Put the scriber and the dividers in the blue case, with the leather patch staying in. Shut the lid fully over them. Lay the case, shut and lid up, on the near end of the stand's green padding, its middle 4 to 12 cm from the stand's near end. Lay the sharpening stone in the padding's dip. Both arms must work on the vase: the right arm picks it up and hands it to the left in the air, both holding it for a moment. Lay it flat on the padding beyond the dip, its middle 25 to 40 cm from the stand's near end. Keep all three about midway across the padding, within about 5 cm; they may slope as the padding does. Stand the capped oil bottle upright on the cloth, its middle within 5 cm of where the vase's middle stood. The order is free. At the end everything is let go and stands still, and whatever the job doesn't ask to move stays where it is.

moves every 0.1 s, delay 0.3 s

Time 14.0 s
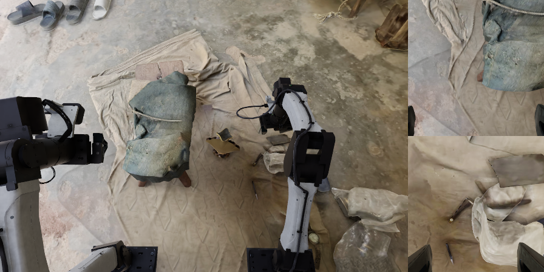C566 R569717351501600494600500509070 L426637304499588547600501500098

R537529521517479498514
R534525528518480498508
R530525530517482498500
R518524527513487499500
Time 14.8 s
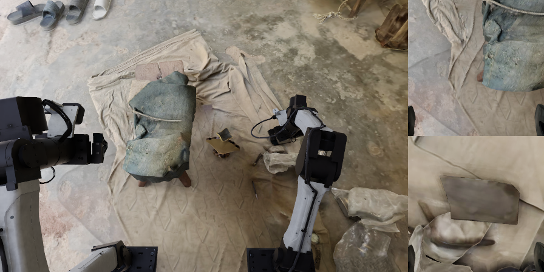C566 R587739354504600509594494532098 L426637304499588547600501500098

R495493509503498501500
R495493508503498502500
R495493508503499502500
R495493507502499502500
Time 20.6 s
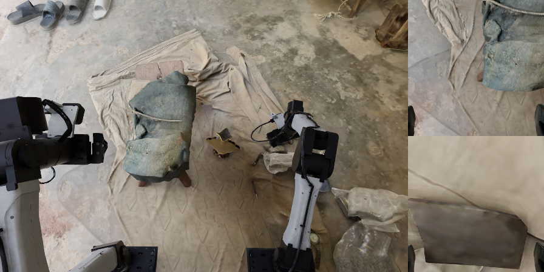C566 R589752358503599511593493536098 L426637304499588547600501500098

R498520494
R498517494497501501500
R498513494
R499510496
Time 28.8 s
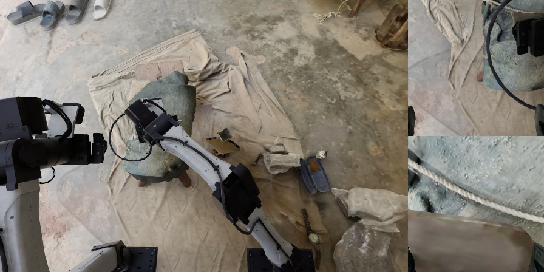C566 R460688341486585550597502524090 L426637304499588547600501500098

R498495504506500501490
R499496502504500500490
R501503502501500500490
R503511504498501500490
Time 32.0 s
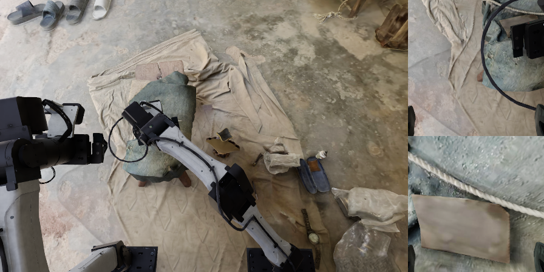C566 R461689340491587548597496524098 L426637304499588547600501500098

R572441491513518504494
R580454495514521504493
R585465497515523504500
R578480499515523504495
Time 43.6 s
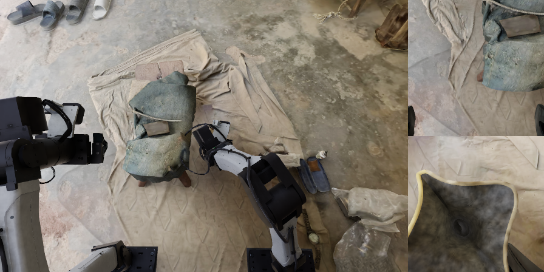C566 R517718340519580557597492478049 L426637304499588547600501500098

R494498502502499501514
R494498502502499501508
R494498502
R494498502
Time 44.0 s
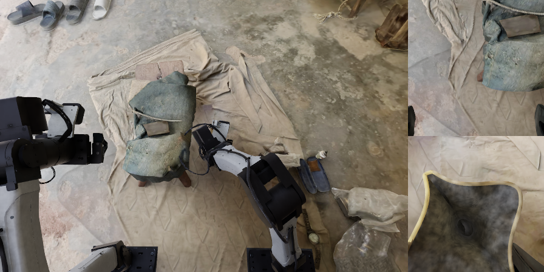C566 R516718340519580557597492479060 L426637304499588547600501500098

R495498502
R497499501
R499499501
hold
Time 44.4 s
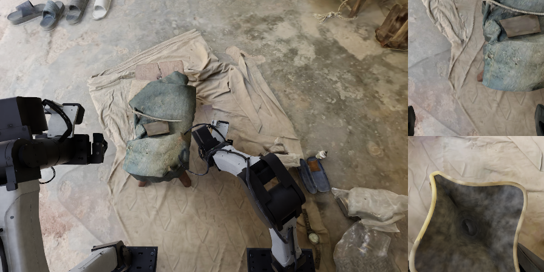C566 R515718341518579558598493479064 L426637304499588547600501500098

hold
R500495507504495502500
R501490513507490504500
R501491515509485504500
R500491516510481505500
R497491519512478505500
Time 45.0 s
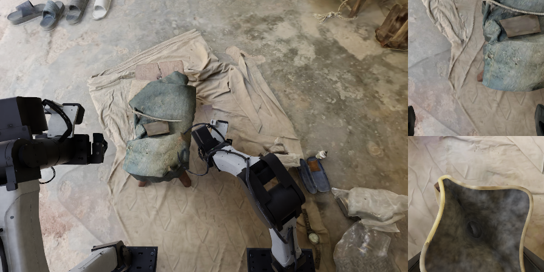C566 R515718341516578560598494481064 L426637304499588547600501500098

R494492519513475505500
R493499516512476504500
R494507513510478504500
R496508509507483503500
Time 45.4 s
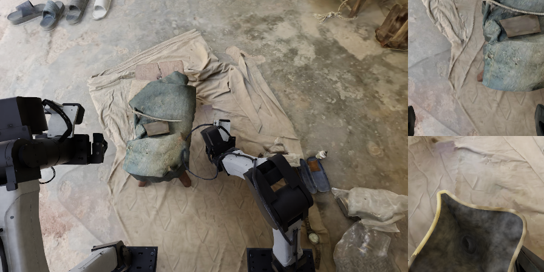C566 R517717344504574567600497497064 L426637304499588547600501500098

R499512505504487502500
R495508502502491502500
R490502500502493502500
R491503499501495502500
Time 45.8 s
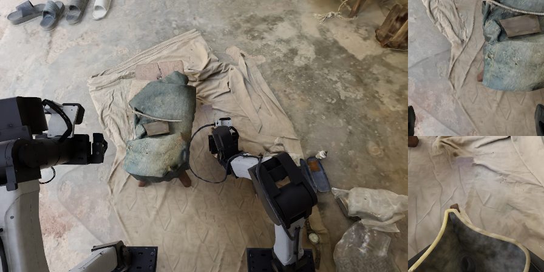C566 R517717348490567573599499514064 L426637304499588547600501500098

R495504499500497501500
R495505498500497501500
R496506498499497501500
R496506498499497501500
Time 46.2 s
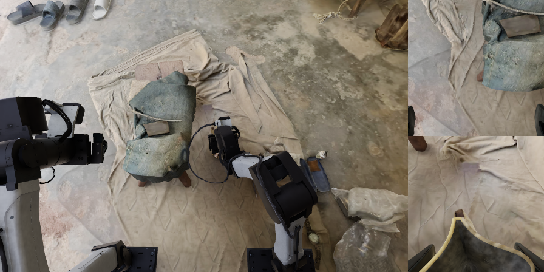C566 R516716349487565575598500518064 L426637304499588547600501500098

R496506498499497501500
R496506498499497501500
R496506498499497501500
R497506498
R498506498
R499506498
R500507498
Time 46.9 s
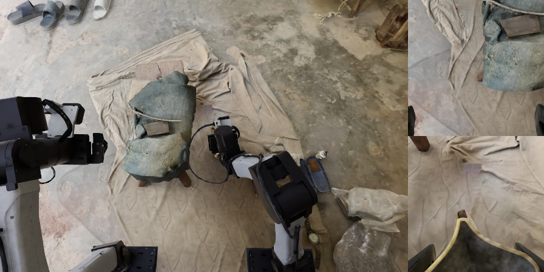C566 R515716349485565575598500520064 L426637304499588547600501500098

R501507498
R501507498
R501507498
R501507498
R501507498
R501507498
R501507498
R501507498
R501506498
R501504498
R501502499
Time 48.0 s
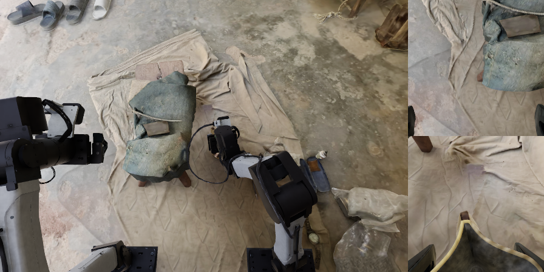C566 R515716349484565575598500521064 L426637304499588547600501500098

R501502499
R501502499
R501502499500501500462
R501502499500501500462
R501502499500501500471
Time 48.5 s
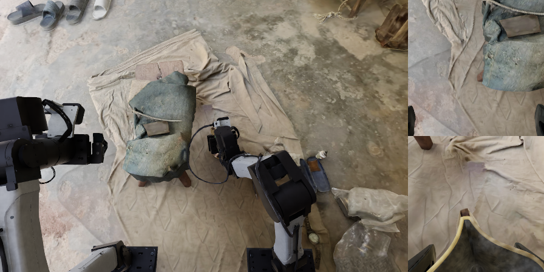C566 R515717349484565574598501521064 L426637304499588547600501500098

R501501499500501500470
R501502499500501500470
R501502499
R501502499
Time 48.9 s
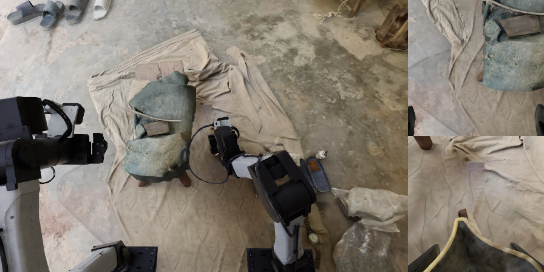C566 R515717349484565574598501521057 L426637304499588547600501500098

R501502499
R501502499
R501501499
hold
hold
R501502499
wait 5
R498493501502493501490
R494484503504487502490
R493484503504481501490
R494484504503478501490
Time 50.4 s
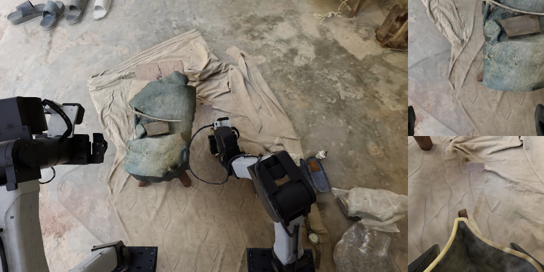C566 R514717349484564575598500521057 L426637304499588547600501500098

R494488502501477500490
R493492499499476499490
R492497498498475499490
R491502497497475499490
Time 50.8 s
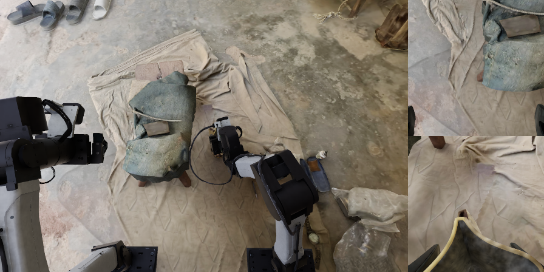C566 R514717349474564572594501533056 L426637304499588547600501500098

R491502496497474500490
R490502494497474500490
R491502492497474501490
R491502490497474501490
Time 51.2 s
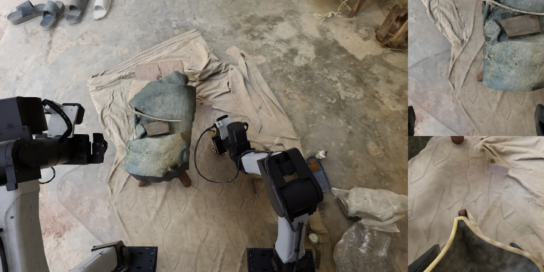C566 R514717350462565566587501549056 L426637304499588547600501500098

R490502488496474501490
R490501487495474502490
R490501485495474502490
R490501484495473503490
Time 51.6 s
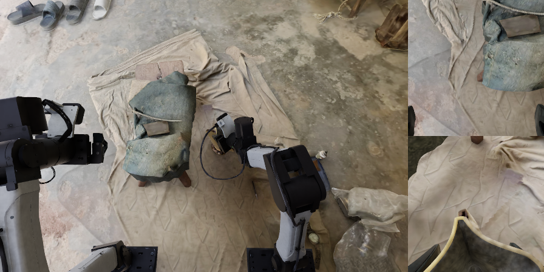C566 R515717351451565558576500565056 L426637304499588547600501500098

R490501482495473504490
R490500481494473504490
R490500480494474504490
R490499480494474504490
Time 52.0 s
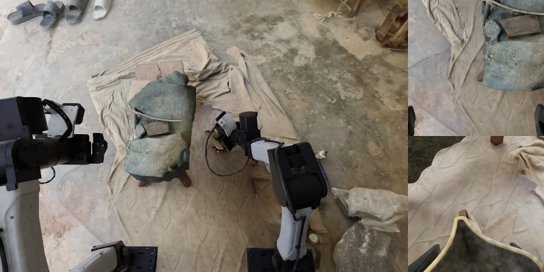C566 R514717351442565548563499578056 L426637304499588547600501500098

R491499479493474505490
R492499478493474505490
R492498477492474505490
R492498475492475505490
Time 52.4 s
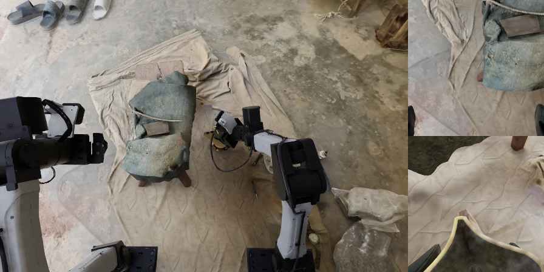C566 R514717352434566536546498589055 L426637304499588547600501500098

R493498474492476505490
R494498473492477505490
R495497476491481506490
R496496480491485506490
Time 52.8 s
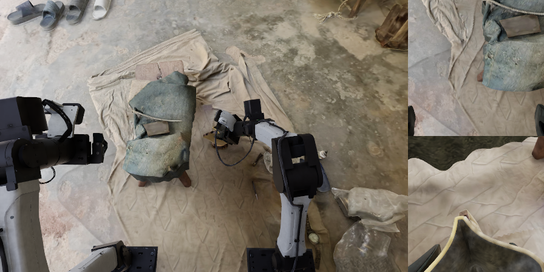C566 R514717352428566523527497596055 L426637304499588547600501500098

R495497480492490505490
R494498480493493505490
R494498480493495505490
R494498481493496505490
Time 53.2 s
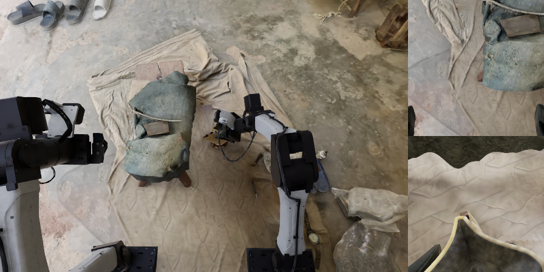C566 R513717352426566512513496599054 L426637304499588547600501500098

R495498481492496505490
R495498481492496504490
R495498481492496504490
R495498481492497504490
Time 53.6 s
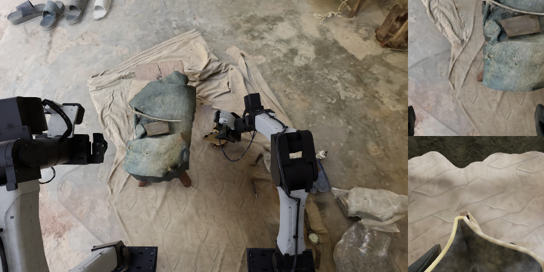C566 R513717352426566511511495599054 L426637304499588547600501500098

R495498482492497504490
R495498482492497504490
R495498482492497504490
R495498482492497504490
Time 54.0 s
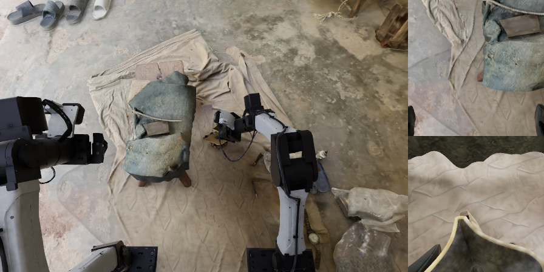C566 R513717351426566511510495599054 L426637304499588547600501500098

R495498482492497504490
R495498482492497504490
R495498483492498504490
R496498485492499504490
R496498487493499503490
R497498488493499502504
R497498489493499502500
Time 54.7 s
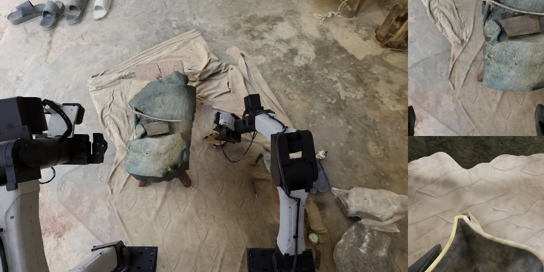C566 R513717350425565509508495600053 L426637304499588547600501500098

R497498489493499502500
R497497489493500502500
R497497489493500502500
R497497490493500502500
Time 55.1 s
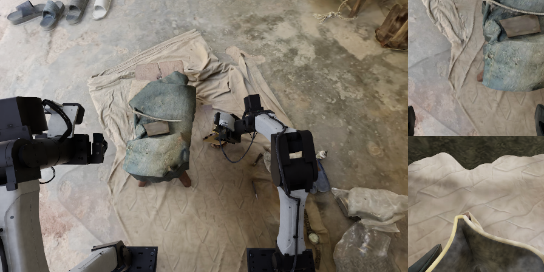C566 R513717350424565509508496600053 L426637304499588547600501500098

R497497490493500502500
R497497490493500502500
R497497489493500502500
R497497489493500502500
R497497491494500502500
R497497493495500502500
R497497493495500502500
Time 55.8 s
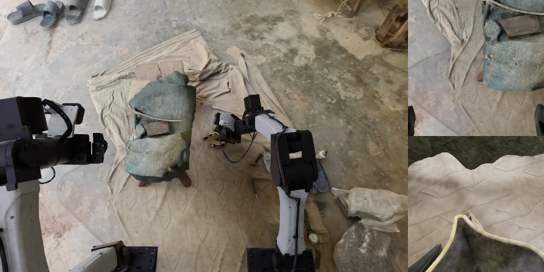C566 R513717349424565508508497600052 L426637304499588547600501500098

R497497494496500502500
R497497494496500502500
R497497495496500502500
R497497495496500502500
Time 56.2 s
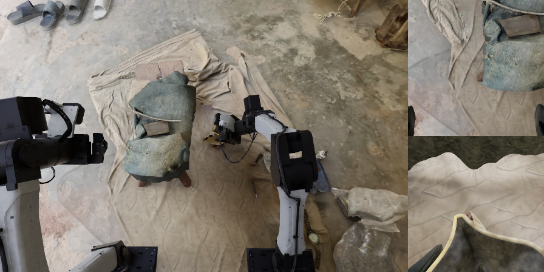C566 R513717348424565507508498600051 L426637304499588547600501500098

R497497495496500502500
R497497495496500502500
R497496495496500502500
R497496496497500502500
R497496497
R498496499
R498496500
R499496500
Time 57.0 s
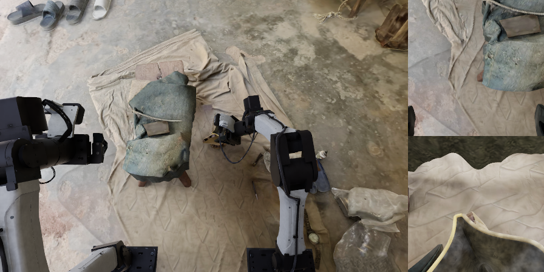C566 R512717347424565505507501600050 L426637304499588547600501500098

R499496500
R501504499498500502500
R504511499496499502500
R504510503496499502500
R506509508
R506510509
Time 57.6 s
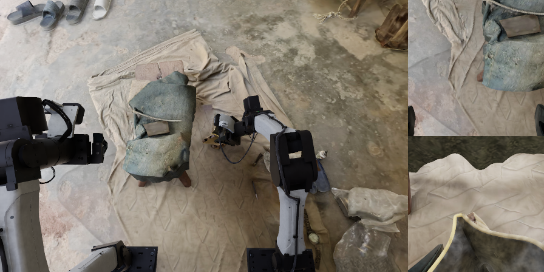C566 R512717346423564504507502600050 L426637304499588547600501500098

R506510511500500499500
R507511513
R507511515502500498500
R507511514504500497516
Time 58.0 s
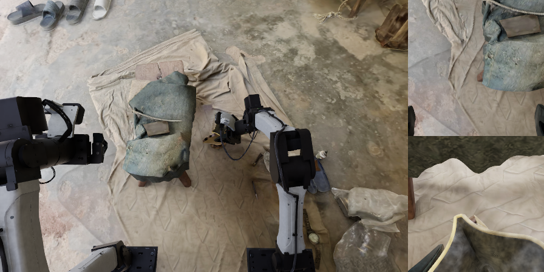C566 R512717348421561501507507600049 L426637304499588547600501500098

R508512513505500496516
R508509511506500496531
R507503513507500496521
R507497516509501495511
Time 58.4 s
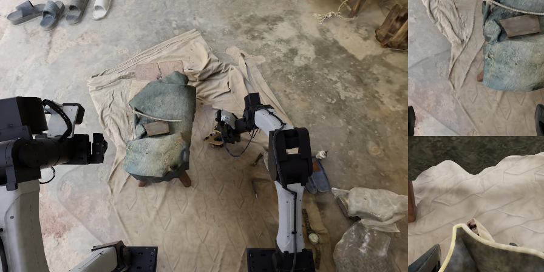C566 R512718349419559498506511599060 L426637304499588547600501500098

R506492519510502494500
R506492519510502494500
R506493519510501494500
R507492519510501494500
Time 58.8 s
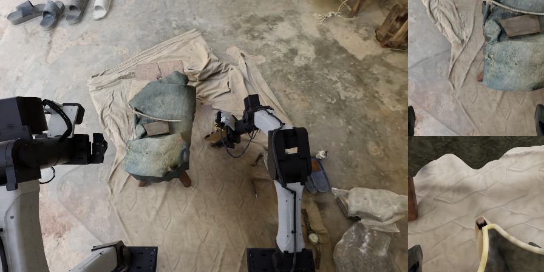C566 R512720348420559497506512599086 L426637304499588547600501500098

R507492519510501494500
R507492519510502494500
R508493519510502494500
R507493519510502495500
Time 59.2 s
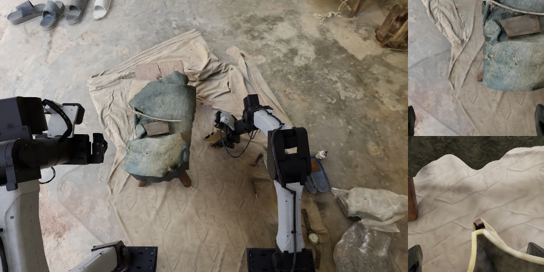C566 R512720348420560497506512599086 L426637304499588547600501500098

R507493519510501495500
R507493519510501495500
R508493519510501495500
R508493519510501495500
R508493518510501495500
R508494518510501495500
R508494518510501494500
R500500500500500500500
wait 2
R502501504
R502501505503500499500
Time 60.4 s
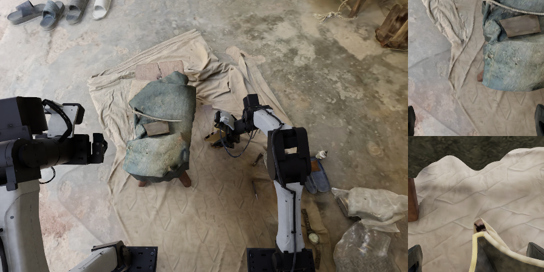C566 R511719348420560497506514599086 L426637304499588547600501500098

R502501505503500499500
R508498513507501497500
R520491529513501493500
R526487536516502491500
R524488534516502491500
R522495525512502492500
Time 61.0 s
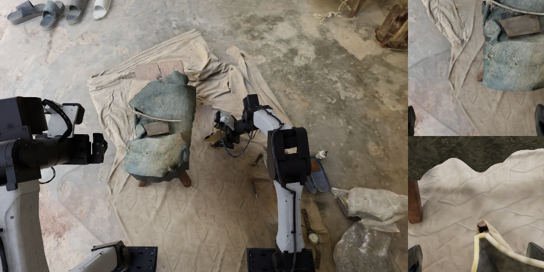C566 R511719348419559496506515599086 L426637304499588547600501500098

R518499517509502493500
R515498516508501493500
R514498516508502494500
R513497516508502494500
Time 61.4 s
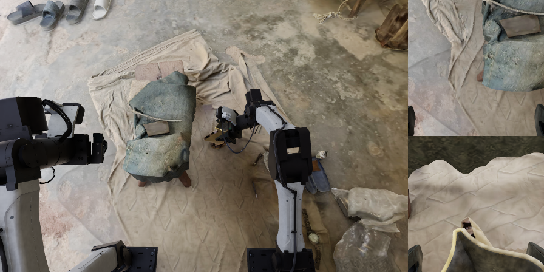C566 R514716352421561500506508599086 L426637304499588547600501500098

R513498516508502495500
R513498516508502495500
R513498516508502495500
R513498516508502495500
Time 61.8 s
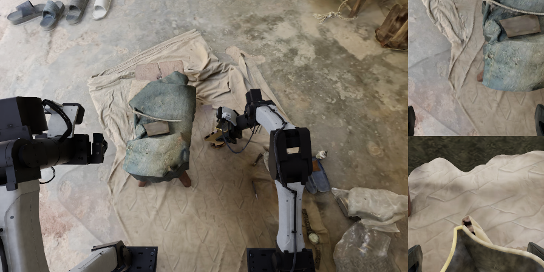C566 R514716352421562500506508600086 L426637304499588547600501500098

R513498516508502495500
R513498516508502495500
R512497515508501495500
R509495513507501497500
R504495510505500498500
R501495506504500499500
R500495505503500499500
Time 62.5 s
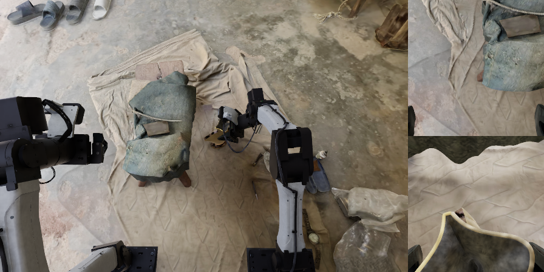C566 R516717354424565503507505600086 L426637304499588547600501500098

R500496504
R500496503
R500495503
R499495503
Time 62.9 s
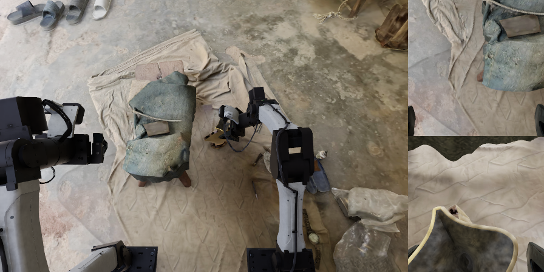C566 R517717355424565504508503600086 L426637304499588547600501500098

R499495503
R499495503
R500495503
R500495503
R499495503
R499495503
R506493498502502500507
R513491494501504500507
R520486489501508501509
R525476491502512501506
R523470496505519503500
R518468500507525504500
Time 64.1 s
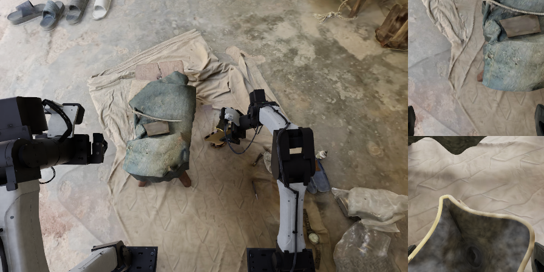C566 R519719353425566504509505599094 L426637304499588547600501500098

R508475500507529504500
R500479504507531504500
R497482509509533504500
R495481511510534504500
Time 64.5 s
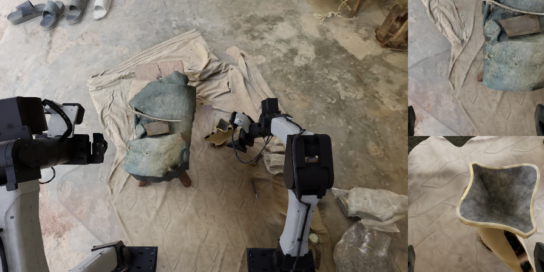C566 R527715346426565517527507596098 L426637304499588547600501500098

R494480513511535505500
R495477515512536505500
R496476517513536505500
R496476516514537505500
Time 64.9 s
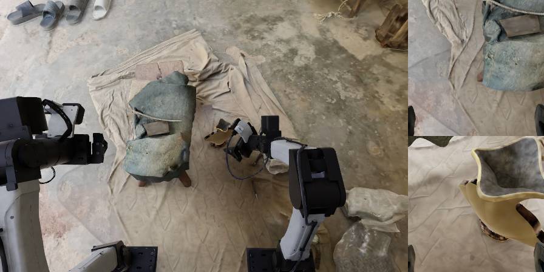C566 R526715340434565537555507583098 L426637304499588547600501500098

R497480516514537504493
R497484514513538504493
R500482515513534504491
R502481515512531504495
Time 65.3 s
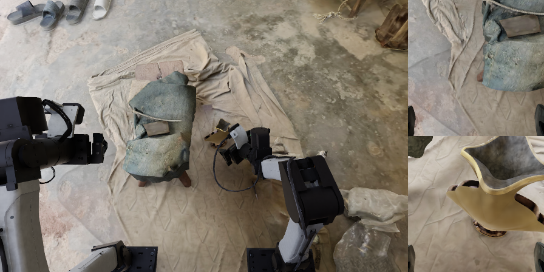C566 R523717338449564558577504563096 L426637304499588547600501500098

R507478517511523503500
R510476518511516503500
R509480514509510502500
R505481511508506502500
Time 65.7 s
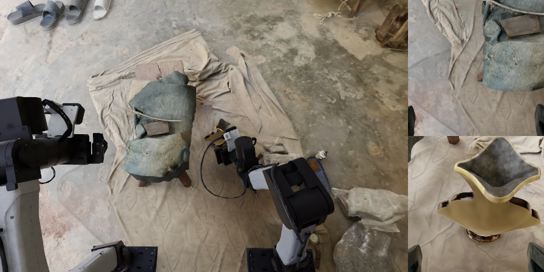C566 R520715340467559573591501541086 L426637304499588547600501500098

R503482509507505502500
R502483509507504503500
R501483509507503503500
R501483509507503503500
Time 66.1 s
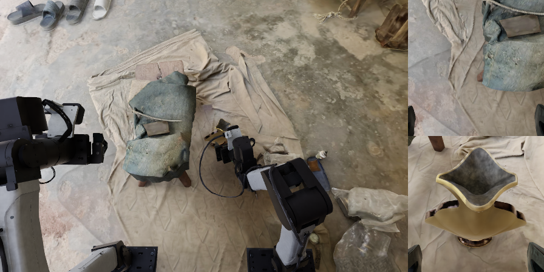C566 R522714341473558577594499533086 L426637304499588547600501500098

R500483508507503503500
R500483508507503503500
R500483508507503503500
R500483508507503503500
R500483508507502502500
R500485507506502502500
R500486506506502502500
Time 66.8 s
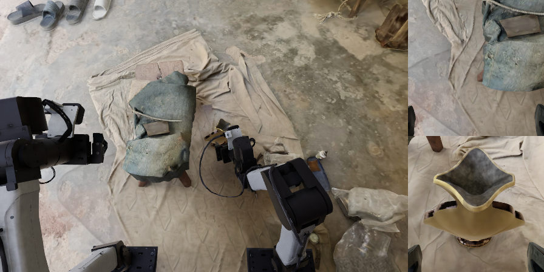C566 R522714341474557578595499532086 L426637304499588547600501500098

R500486506505502502500
R500486506505502502500
R500487505505501502500
R500487505505501502500
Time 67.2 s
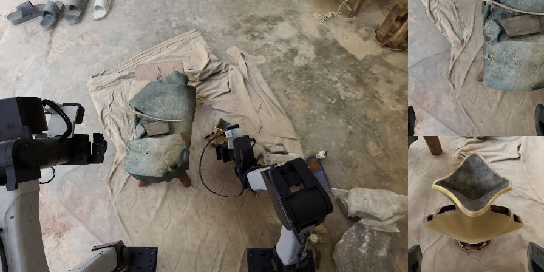C566 R523713342474556579595499532086 L426637304499588547600501500098

R500487505505501502500
R499487505505501502500
R499487505505501502500
R499489504504501501500
R500490504504501501500
R500490504504501501500
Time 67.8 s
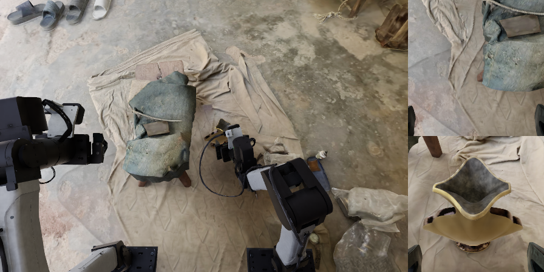C566 R522713342474555579595499531086 L426637304499588547600501500098

R501490504503501501500
R500491503503501501500
R500491503503501501500
R500491503503501501500
R501491503503501501500
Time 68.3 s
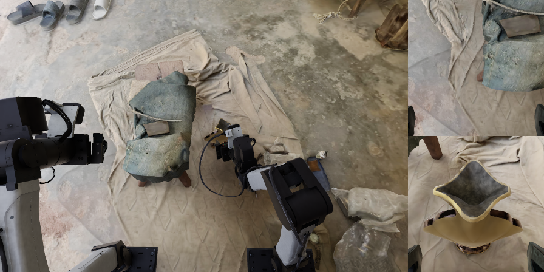C566 R522712343474555580595499531086 L426637304499588547600501500098

R500491503503501501500
R500491503503501501500
R500491503503501501500
R500491503503501501500
R500491503503501501500
R500493502
R500495502
R500496501
R500496501
R500496501
